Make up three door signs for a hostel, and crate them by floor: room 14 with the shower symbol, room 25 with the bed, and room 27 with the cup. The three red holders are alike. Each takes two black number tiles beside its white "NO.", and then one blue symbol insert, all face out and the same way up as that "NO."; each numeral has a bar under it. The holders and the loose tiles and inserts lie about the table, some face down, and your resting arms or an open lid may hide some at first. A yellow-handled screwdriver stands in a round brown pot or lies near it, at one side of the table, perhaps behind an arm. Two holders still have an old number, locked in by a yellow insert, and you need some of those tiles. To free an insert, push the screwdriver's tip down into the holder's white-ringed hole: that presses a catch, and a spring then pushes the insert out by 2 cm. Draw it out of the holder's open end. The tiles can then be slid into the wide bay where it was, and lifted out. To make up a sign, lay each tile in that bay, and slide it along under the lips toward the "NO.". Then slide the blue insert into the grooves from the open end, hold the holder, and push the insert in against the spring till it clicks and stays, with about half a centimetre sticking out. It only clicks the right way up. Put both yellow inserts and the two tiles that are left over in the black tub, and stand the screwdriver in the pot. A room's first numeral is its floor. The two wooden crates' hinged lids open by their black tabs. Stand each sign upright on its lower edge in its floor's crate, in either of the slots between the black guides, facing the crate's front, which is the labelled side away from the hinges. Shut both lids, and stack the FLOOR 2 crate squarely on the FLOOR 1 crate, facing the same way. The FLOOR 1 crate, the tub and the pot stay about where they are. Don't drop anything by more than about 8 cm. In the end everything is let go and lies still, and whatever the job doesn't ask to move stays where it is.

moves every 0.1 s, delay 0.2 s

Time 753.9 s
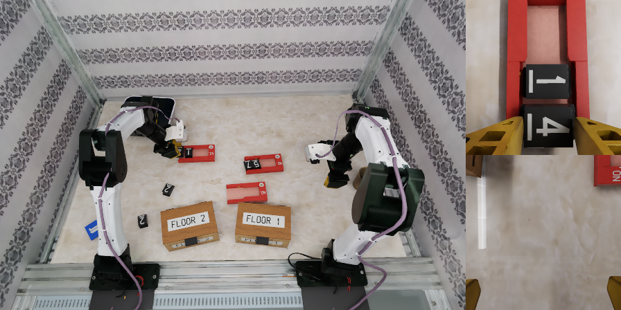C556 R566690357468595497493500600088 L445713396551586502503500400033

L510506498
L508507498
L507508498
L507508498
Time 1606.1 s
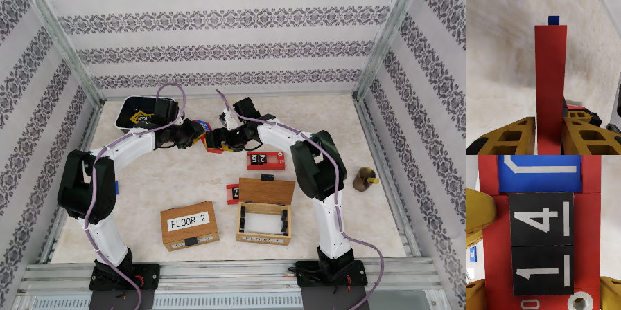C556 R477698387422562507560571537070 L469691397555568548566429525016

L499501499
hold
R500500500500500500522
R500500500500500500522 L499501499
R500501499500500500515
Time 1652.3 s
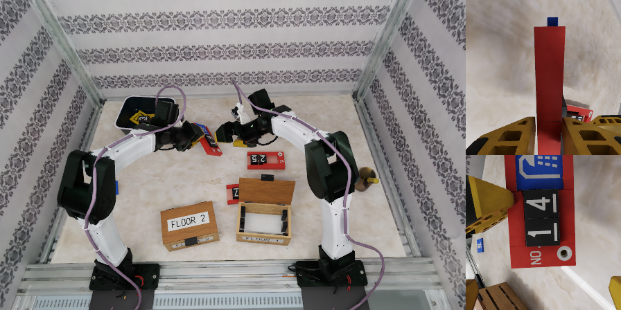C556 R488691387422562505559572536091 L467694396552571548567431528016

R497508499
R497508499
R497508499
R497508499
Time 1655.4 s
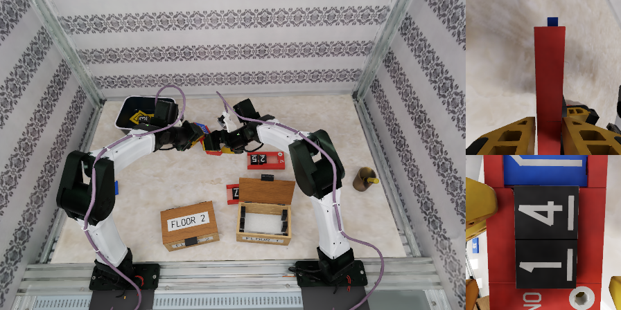C556 R477700386420561502556573539091 L467693395552570548567431528016

R499499503
R499499502
R499499502
hold
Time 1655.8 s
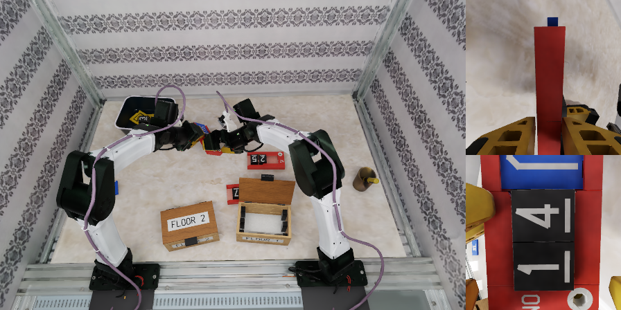C556 R477700386421561503557573538091 L467693395552570548567431528016

hold
hold
hold
hold
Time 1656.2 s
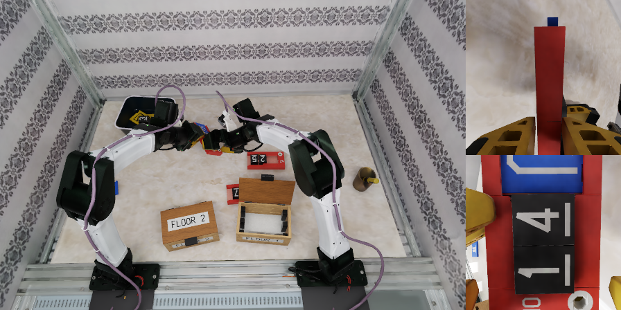C556 R477700387421561503557573538091 L467693395552570548567431528016

R500500500500500500469
R500500500500500500469
R500500499500500500484
R500499499500500500490
R500499499500500500490
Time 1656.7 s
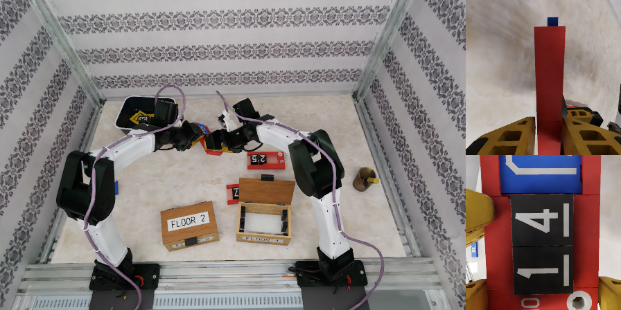C556 R477700387421561503558572538070 L467693395552570548567431528016

R500500499500500500490
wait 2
L500500500500500500522
L500500500500500500522
L500500500500500500515
L499502499
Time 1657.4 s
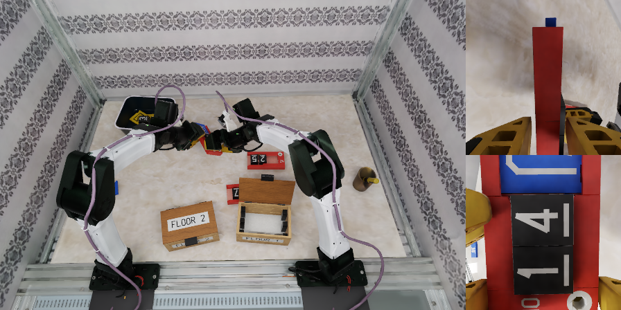C556 R477700387421561504558572538070 L467693396553570549567431527029

L498503498
L498503498
L492500492497500502500
L486497485495500502500
L481488479495500502500
L477483477496500503500
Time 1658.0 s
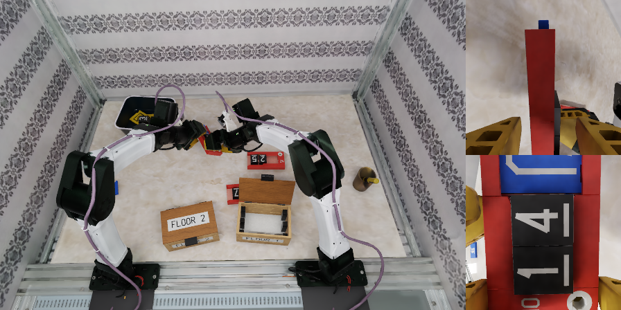C556 R477700387421562504558572538070 L467692395553569549566430527036

L477484478497500503500
L482494481497501503500
L485500486497500504508
R500498500 L487503490498500504508
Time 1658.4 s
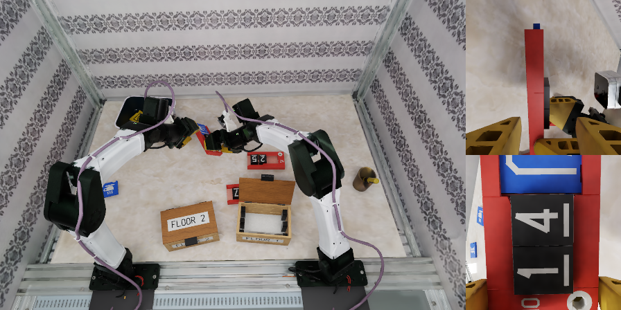C556 R477700386421562504558572537070 L462682391553568551565429527036

R500497500 L487501493499499504500
R500498500 L491503495499500504500
R500498500 L495507497499500503500
R499498500 L498512499498501504500
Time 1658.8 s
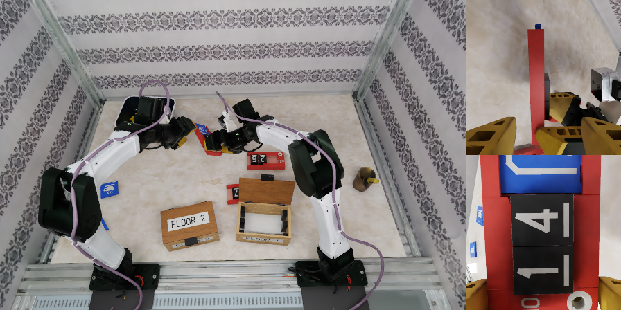C556 R477700386421562504558572537070 L460680390552568552565429527044

R499498500 L500514500498501504500
R499498500 L502516501498501503500
R499498500 L501516502498501503500
R500498500 L500516502498500503500
R500498500 L500516502498500504500
R500498500 L500516502498500504500
R500498501 L500516502498500504500
L500516502498500504500
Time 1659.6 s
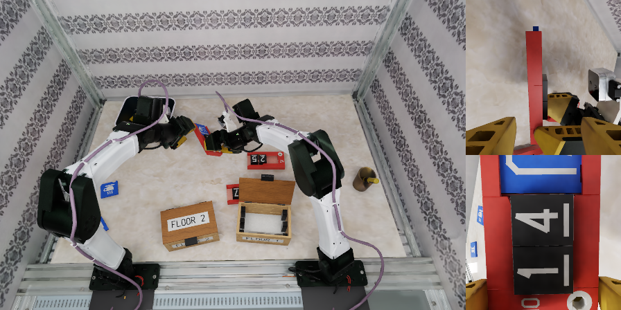C556 R477700386421561503558572537070 L460680390552568552565429527044

L500515501498500503500
L499511501499500503500
L498506501
L499501501
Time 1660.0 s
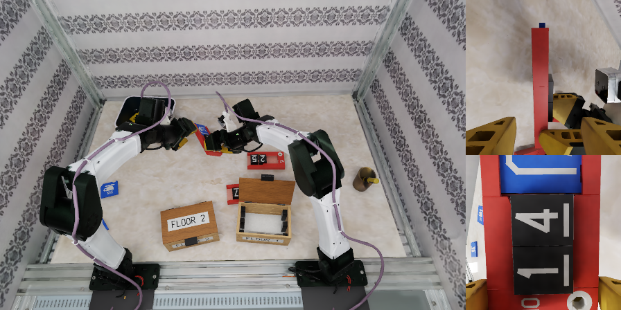C556 R477700386421561503558572537070 L460683390552570550566430528044

hold
hold
hold
hold
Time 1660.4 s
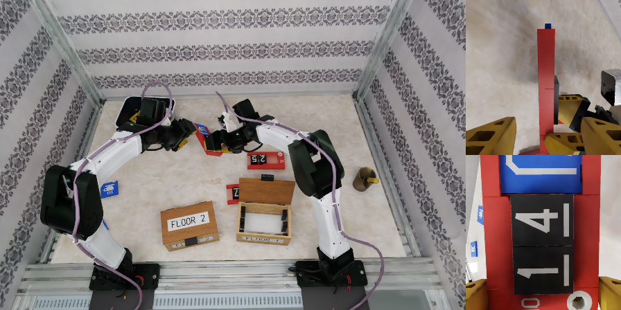C556 R477700386421561503558572537070 L460684390550570550567432528044

L505504504500500499500
L510508509501500498500
L513513510500500498500
L512513510499500498500
L509510508
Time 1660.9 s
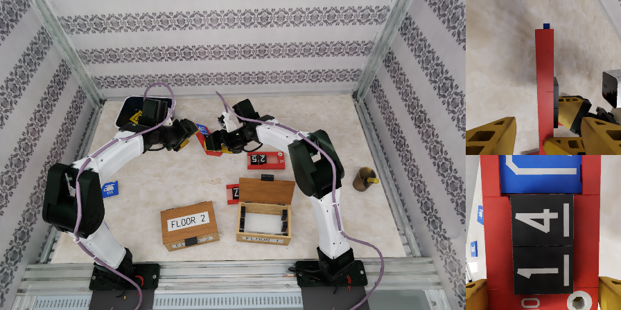C556 R477700386421561503558572538070 L462687392551570550568432527044

L507507507499499497500
L506502506500498497500
L505502506499498497500
L506503505499498498500
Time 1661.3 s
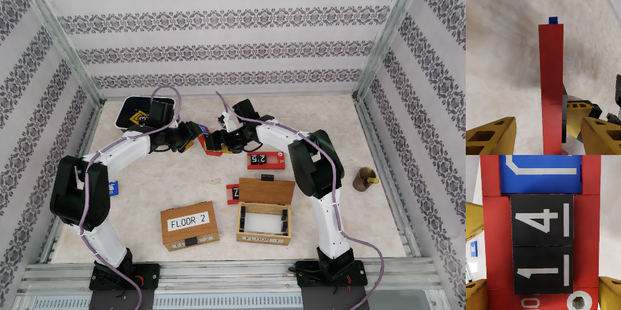C556 R477700386421561503558572538070 L464691393552571549568432526044

L506505505498498498500
L506504505498498498500
L505502505
L503498505
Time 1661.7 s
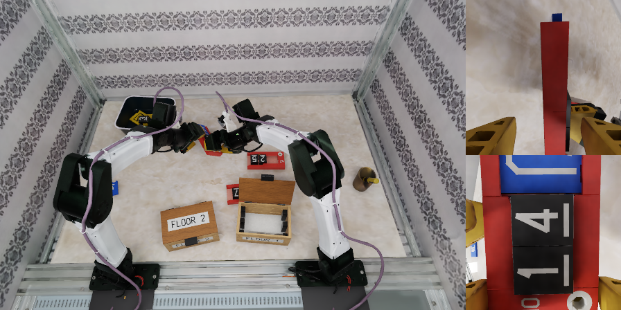C556 R477700386421561503558572538070 L466694394552571548568432527044

L502495505
L502494504
L501495504
L501495504
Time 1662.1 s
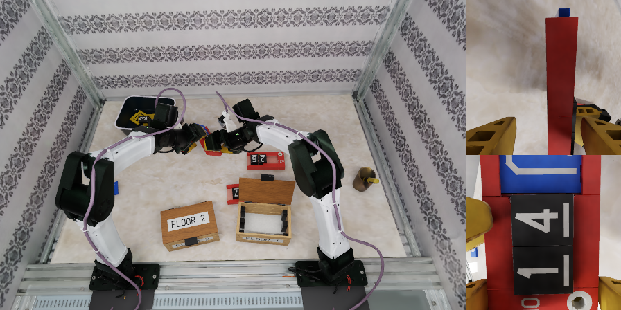C556 R477700386421561503558572538070 L466695394552571547568432527044

L501495504
L501495504
L501495504
L501495503
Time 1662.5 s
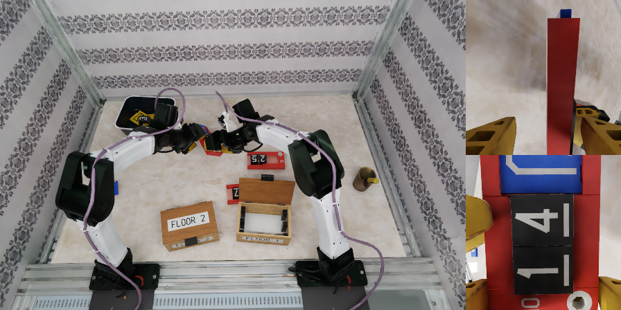C556 R476700386421561503558572538070 L466695394552571547567432529044

L501496502
L500498501
hold
hold
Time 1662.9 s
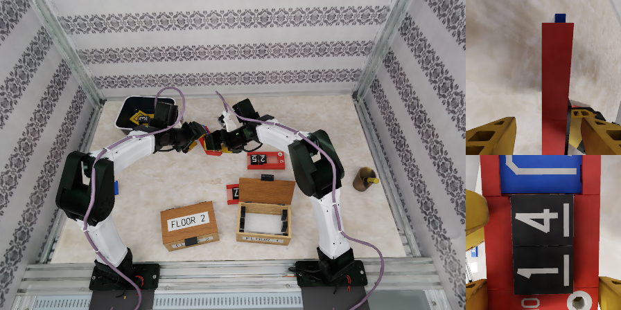C556 R476700386421561503558572538070 L467694395552570548566431529044

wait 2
L500500500500501500464
L500500500500501500464
L500500500500500500481
L499502499499500501493
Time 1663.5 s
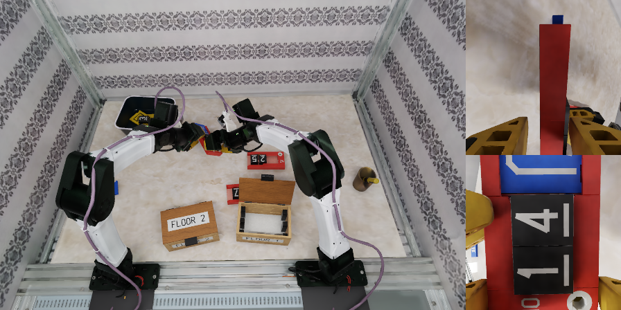C556 R476700386421561503558572538070 L467693395552570548566431529021

L499502499499500501493
L499501499499500501493
hold
hold
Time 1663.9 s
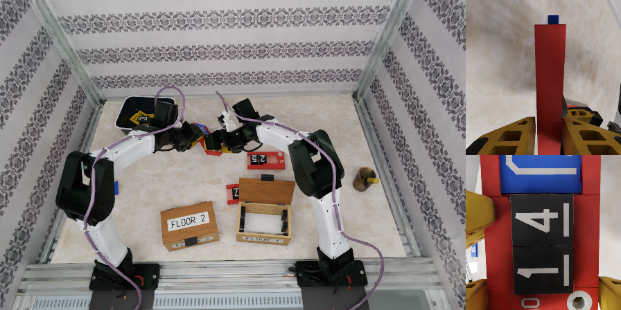C556 R476700386421561503558572538070 L467693395553570548566431528016

R500500499500500500522 L499502499
R500501499500500500522 L499502499
R500501499499500500515
R502503499 L501495501
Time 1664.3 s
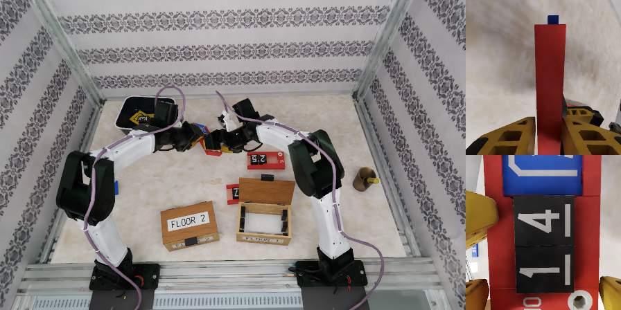C556 R476699387421561503557573538083 L467694395552571548567432529016

R502503499 L502492502503501498490
R502504498 L502492502503501498490
R510501496498500498500 L502492502503501498490
R519497493496499497500 L502492502503501498490
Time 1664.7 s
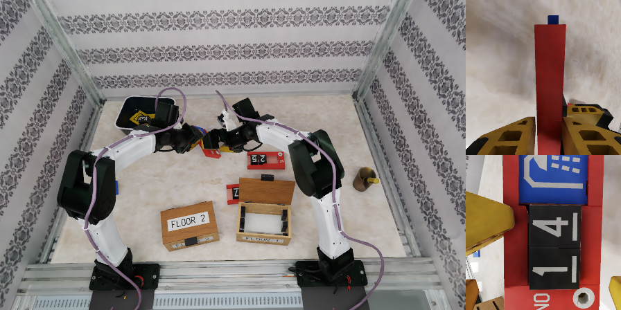C556 R476699387420560503556573539090 L466696394550573546568433531016

R527491492496499497500 L502492502503501498490
R532484492496500497500 L502493502503501498490
R531481492497500498500 L502493502503501498490
R524484489496499498500 L502494501
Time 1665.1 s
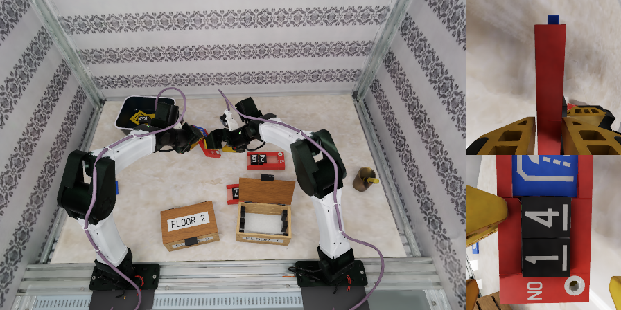C556 R480698387421561502557573538090 L466696394550573547568433531016

R518490490495500498500 L502495499
R515495492495502498500 L501497498
R512496494496502498500 L501497498
R507497494497501498500 L500498498
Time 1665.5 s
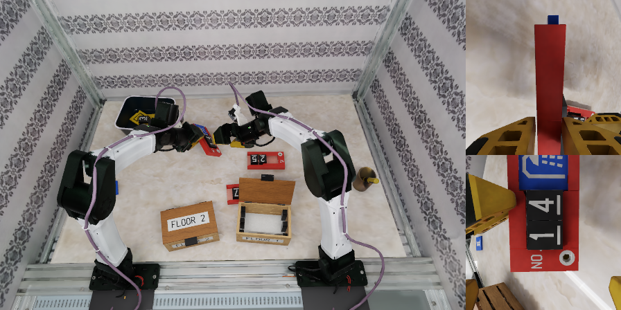C556 R486693387421561503558572538090 L467695395551571548567432529016

R502501493496501498500 L500499498
R499505492496500498500 L499500498
R497506493496500498500 L499502498
R496508493496500498500 L499503498
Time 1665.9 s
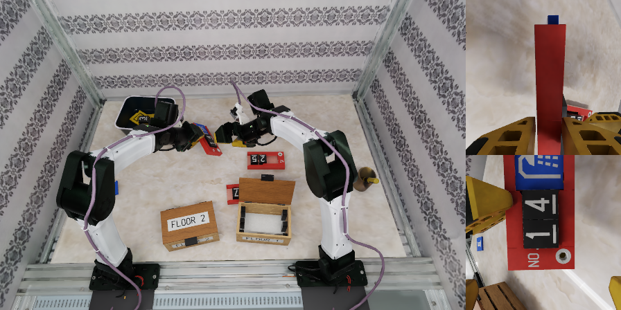C556 R487692387421561504558572538091 L467693395552570548567431528016

R495508493496500498500 L499504498
R495508493496500498500 L499504498
R496508494496501498500 L500503499
R498508495496501498500
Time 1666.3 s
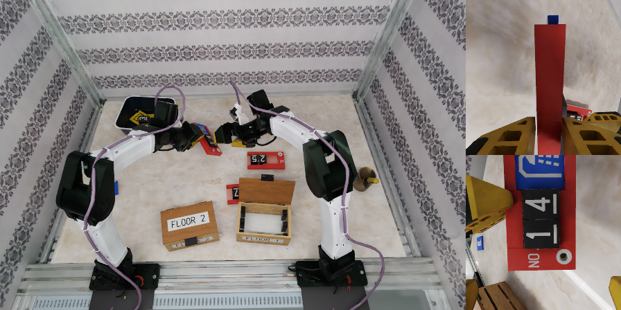C556 R487692387421561504558572538091 L467693395552570548567431528016

R499508496497501498500
R499508496497501498500
R499508496497501498500
R499508496497501498500
R500508497497501498500
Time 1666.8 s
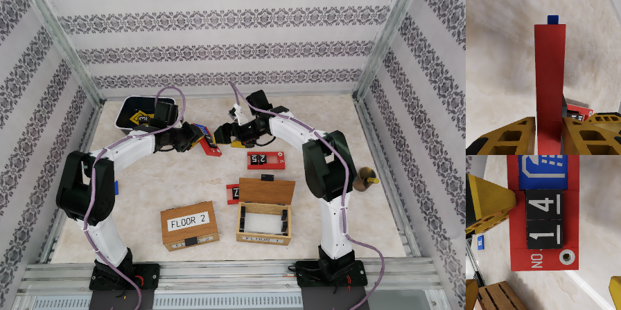C556 R486692386421561503558573538091 L467694395552571548567431529016

R501508498
R502508499
R503508499
R502507499
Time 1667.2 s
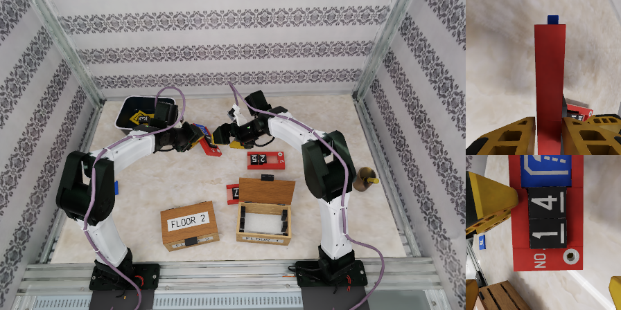C556 R485692386421561503558573537091 L467694395552571548567431529016

R502507499
R502506498
R502506498
R501505498
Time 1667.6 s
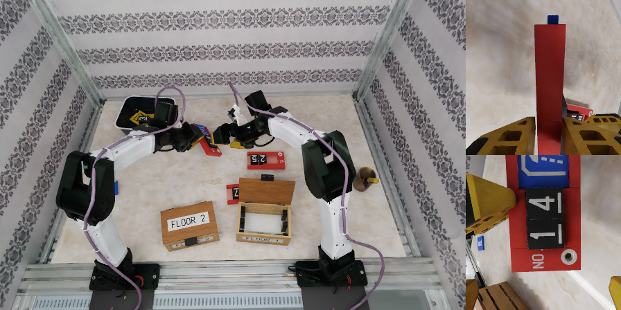C556 R486692386422562503559572536091 L467694395552571548567431529016

R501504499
R501503499
R501503500
R501503499
R500503500
R500503500
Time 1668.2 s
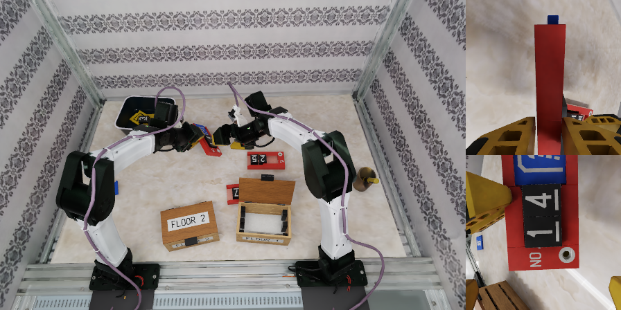C556 R486693385422562503559572536091 L467694395552571548567431529016

R500502500
hold
hold
hold
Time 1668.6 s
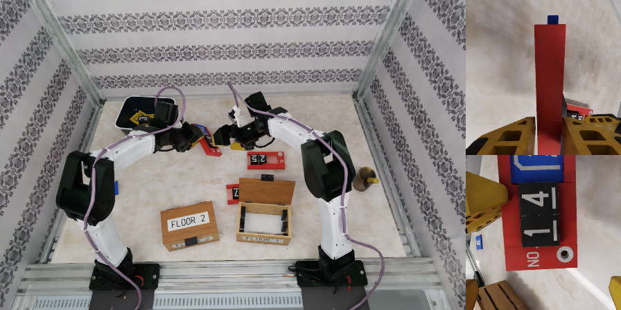C556 R486693385422563502559572535091 L467694395552571548567431529016

R493502503502500502500
R486505506503500503500
R481509506503500503500
R478509505504500503500
R480506505504500502500
R484502506505500503500
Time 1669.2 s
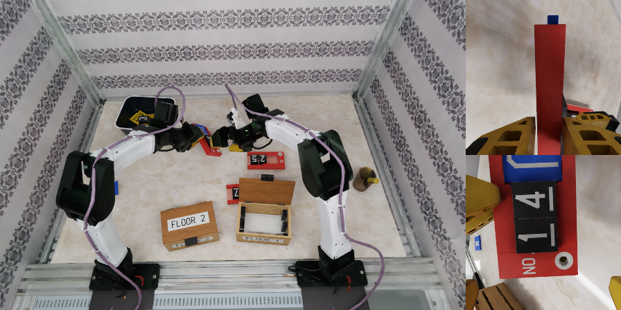C556 R483697385422563501559573535091 L467694395552571548567431529016

R488499508505501503500
R489498508504501503500
R490499506504500502500
R489501505503500502500
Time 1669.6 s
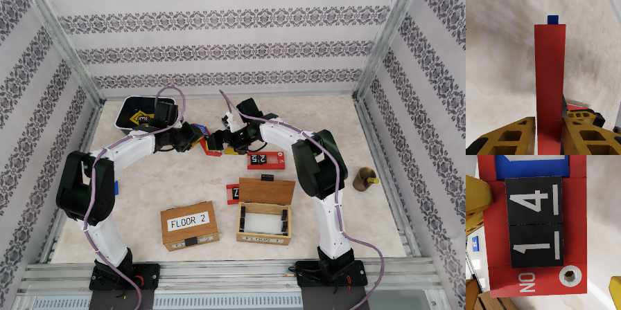C556 R480699385422562501559573535091 L467694395552571548567431529016

R488501504503500502500
R488499505504500502500
R490496506505500502500
R492494507505500502500
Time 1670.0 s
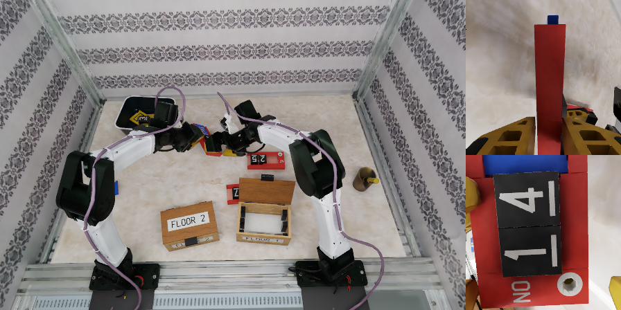C556 R478702384422563500559573534091 L467694395552571548567431529016

R494493508505500502500
R494493508504501502500
R494493508504500503500
R494492508505500503500
R494492507504500503500
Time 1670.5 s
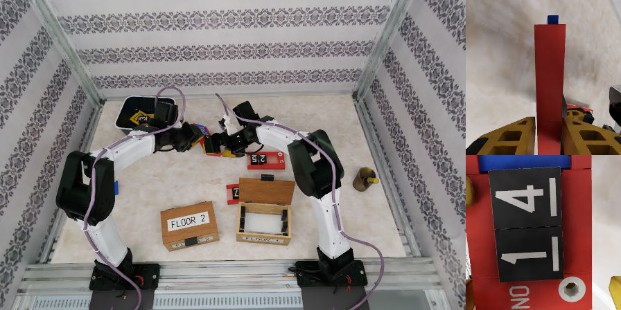C556 R478702384422563500559573534091 L467694395552571548567431529016

R495492506504500502500
R496493505503500502500
R497494503
R498496502
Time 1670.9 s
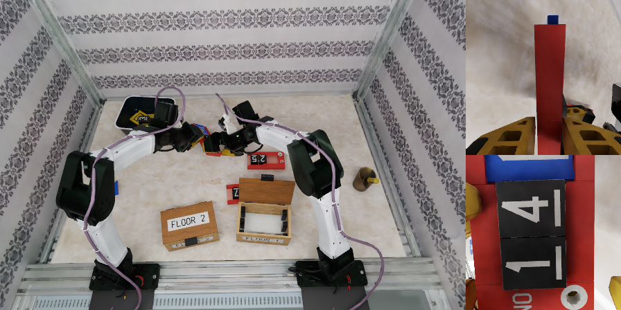C556 R477702385421562501558573536091 L467694395552571548567431529016

R500498501
hold
hold
hold
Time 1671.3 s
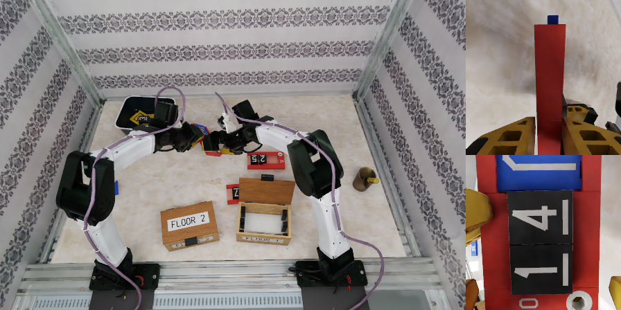C556 R476701386421561502557573537091 L467694395552571548567431529016

hold
R500499500500500500469
R500499500500500500469
R500499500500500500484
R501499500500500500491
R501499500500500500490
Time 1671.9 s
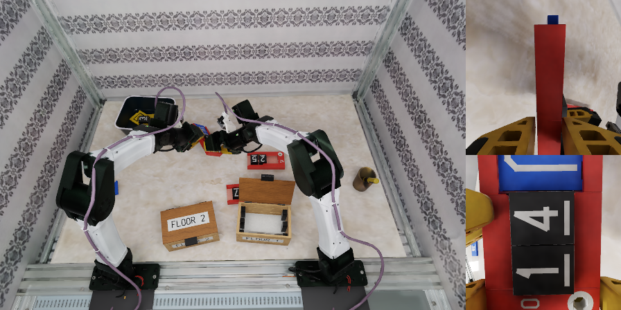C556 R476701386421561502557573537070 L467694395552570548567431528016

R500499500500500500490
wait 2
L499500500500499500522
L499500500500499500522
L499500499499499500517
L499502498
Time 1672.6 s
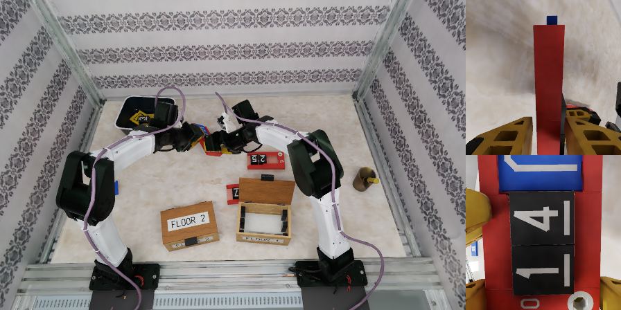C556 R476701386421561503558573537070 L467693395553570549566431528036

L499502498
L499502498
L492499491497500501500
L486496485495500502500
L481487479495500502500
L478478476497500502500
L479474477
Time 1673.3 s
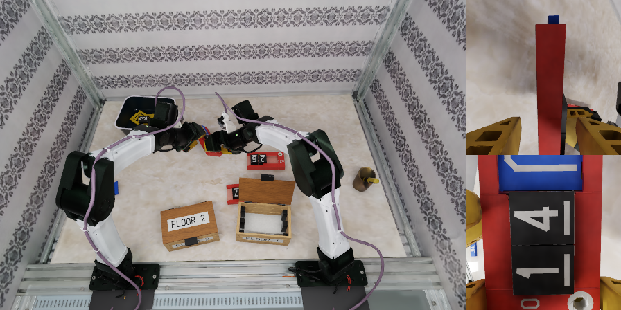C556 R476701386421561503558573537070 L465693394551572547567432530037

L485482479
L488491483499502501508
L490495487499501501508
L490493489500501501500
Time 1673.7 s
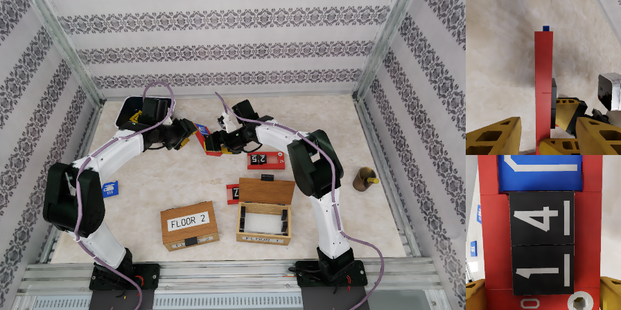C556 R476701386421561503558573537070 L461685391550571550566432530038

L492495489
L496501490
L500505492499503501500
L503509493498503501500
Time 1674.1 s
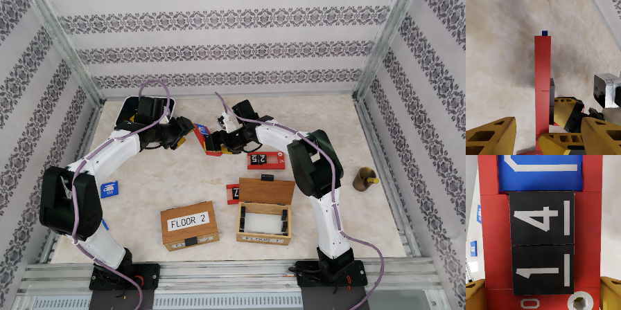C556 R476701386421561503558573537070 L459682391550570552566431530044

L504510494498503501500
L506512495498503501500
L504513496498503501500
L504512496498502501500
L504512496498502501500
L504512496498502501500
L504512496498503501500
L504512496498503501500
L503512496
L502509496
L501507496
